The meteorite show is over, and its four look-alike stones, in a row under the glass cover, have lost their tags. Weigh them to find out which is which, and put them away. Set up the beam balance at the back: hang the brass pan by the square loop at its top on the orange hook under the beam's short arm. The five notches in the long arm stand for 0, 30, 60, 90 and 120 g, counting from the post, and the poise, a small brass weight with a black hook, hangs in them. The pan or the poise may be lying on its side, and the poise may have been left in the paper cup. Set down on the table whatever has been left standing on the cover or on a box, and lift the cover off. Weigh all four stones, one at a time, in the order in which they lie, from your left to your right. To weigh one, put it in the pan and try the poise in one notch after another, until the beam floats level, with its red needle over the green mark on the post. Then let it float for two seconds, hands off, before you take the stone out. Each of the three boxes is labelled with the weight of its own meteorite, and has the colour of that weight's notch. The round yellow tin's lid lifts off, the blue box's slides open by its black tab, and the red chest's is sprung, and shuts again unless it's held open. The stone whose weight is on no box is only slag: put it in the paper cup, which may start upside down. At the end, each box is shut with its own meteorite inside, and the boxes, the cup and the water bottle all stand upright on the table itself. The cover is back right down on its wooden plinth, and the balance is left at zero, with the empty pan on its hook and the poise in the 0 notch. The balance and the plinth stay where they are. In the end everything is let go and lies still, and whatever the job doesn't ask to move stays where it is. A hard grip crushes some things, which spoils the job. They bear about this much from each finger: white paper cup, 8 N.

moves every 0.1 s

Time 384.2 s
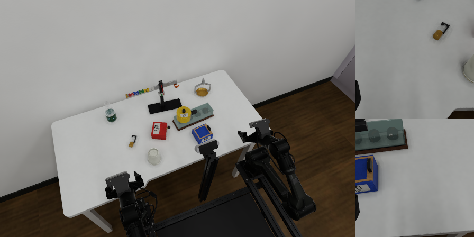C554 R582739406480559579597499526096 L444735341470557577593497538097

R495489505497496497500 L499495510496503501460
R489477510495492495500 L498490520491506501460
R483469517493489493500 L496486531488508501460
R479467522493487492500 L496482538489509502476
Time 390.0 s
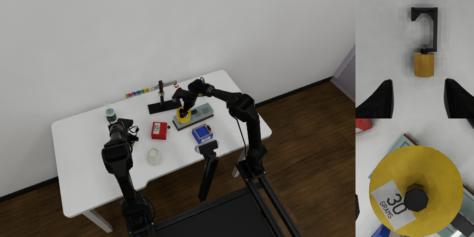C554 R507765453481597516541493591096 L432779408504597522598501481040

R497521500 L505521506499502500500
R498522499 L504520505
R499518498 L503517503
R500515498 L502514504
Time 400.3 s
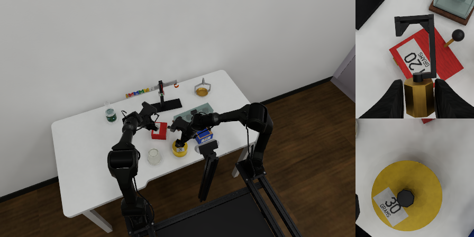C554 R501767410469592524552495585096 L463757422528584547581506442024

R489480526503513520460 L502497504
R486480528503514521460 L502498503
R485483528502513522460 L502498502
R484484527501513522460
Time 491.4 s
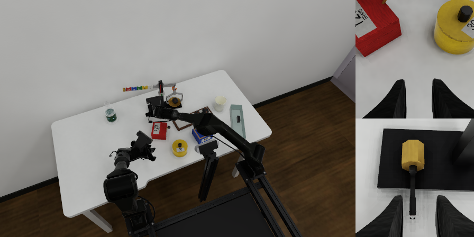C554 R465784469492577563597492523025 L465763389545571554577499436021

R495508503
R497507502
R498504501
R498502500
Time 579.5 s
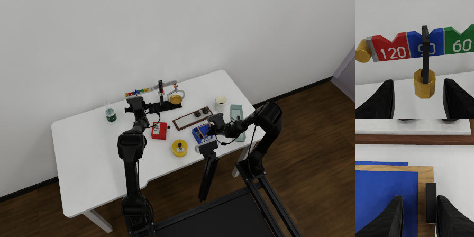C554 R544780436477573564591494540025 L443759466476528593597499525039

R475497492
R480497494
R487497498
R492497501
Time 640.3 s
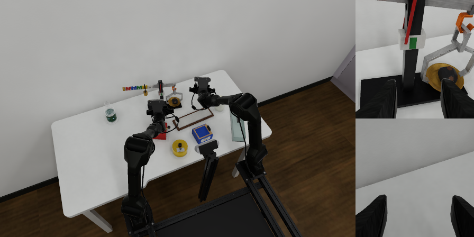C554 R532752496507540591600501492050 L477758456502537593599490502035

L464501519505488506500
L465501519505489506500
L465501520505489506500
L467501517504490505500
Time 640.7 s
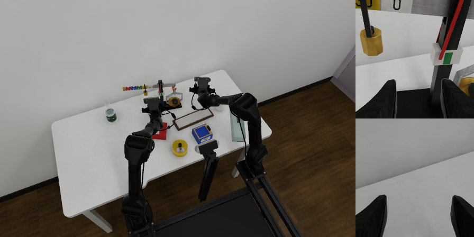C554 R532752496507540591600501492050 L468758462491533594599495511035

L472501513503491504500
L477500511503492503500
L480500510503494503500
L482501510502495503500
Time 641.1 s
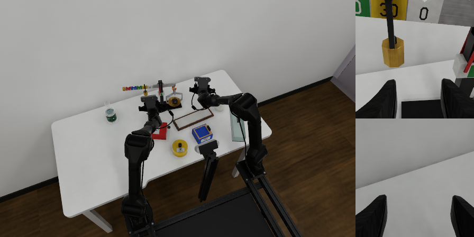C554 R532752496507540591600501492050 L463758466485531594599497517035

L483501509502495503500
L484501508502495502500
L484502507502495502500
L484501507502495502500
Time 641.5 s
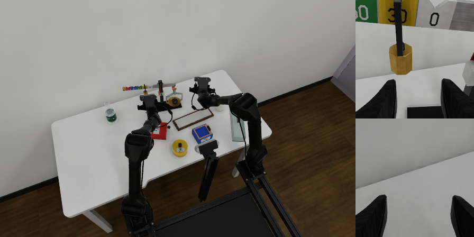C554 R532752496507540591600501492050 L461758468483530594598498519035

L486501506502495502500
L488501504502496501500
L490501502502497501500
L491502502502497501500
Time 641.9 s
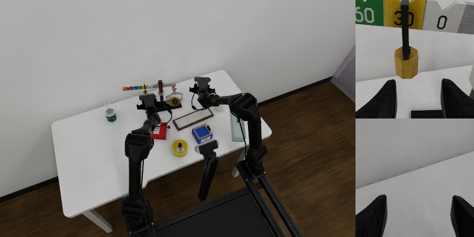C554 R532752496507540591600501492050 L460758469481529594598498521035

L491501502501497501500
L492501502501498501500
L493501501
L495500500
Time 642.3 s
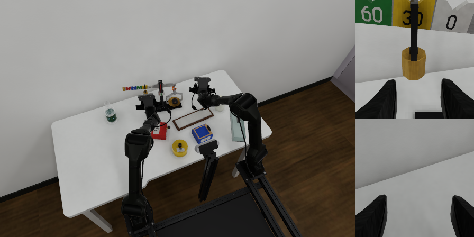C554 R532752496507540591600501492050 L458759470479529593597499522035

hold
hold
hold
hold
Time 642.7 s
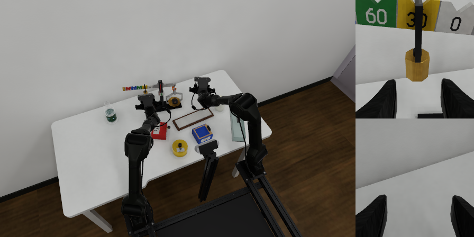C554 R532752496507540591600501492050 L457758470479528594597499523035

L498498508
L495496516
L494497520
L494501520
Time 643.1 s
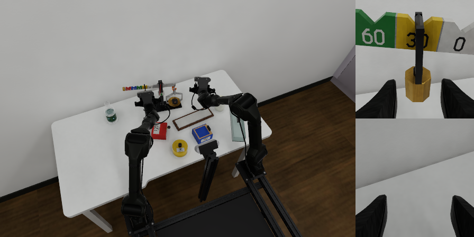C554 R532752496507540591600501492050 L456757475478526594597499523035

L496505518
L497508517
L499507511
L501505505
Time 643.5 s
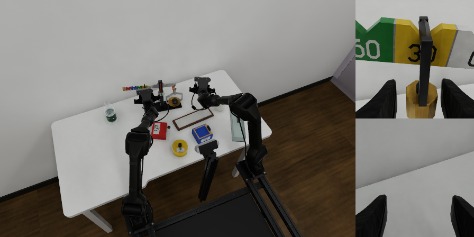C554 R532752496507540591600501492050 L454758480478527594597499523035

L501503501
L502502500
L502501500
L502502500
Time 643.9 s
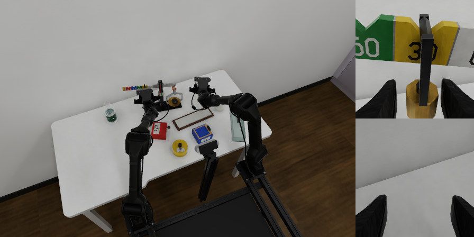C554 R532752496507540591600501492050 L455759480478528594597499523035

L502501500499500500478
L501500500500500500478
L500500500500500500488
L500500500500500500493
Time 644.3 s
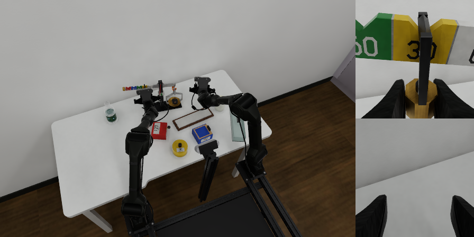C554 R532752496507540591600501492050 L455759480478528593597500523022

L500500500500500500493
L500500500500500500493
L500491500
L500482500
L500483500
L500484500
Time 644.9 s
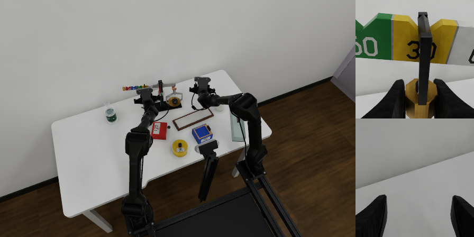C554 R532752496507540591600501492050 L455759480478531593597500523022

L489483498
L478481495503500500490
L469480493503500500490
L460482491503499500490
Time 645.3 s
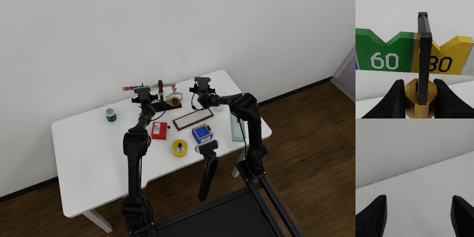C554 R532752496507540591600501492050 L450756479480530593598500521022

L455486490503498500490
L460488489
L467487490
L470487491
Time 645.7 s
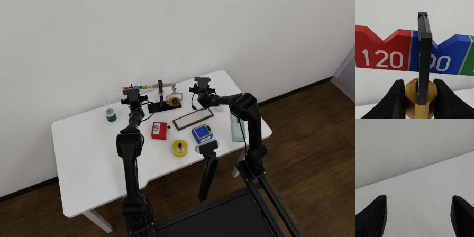C554 R532752496507540591600501492050 L437755476478530593597499523022

L481487494
L489490496
L497494498
L503496499
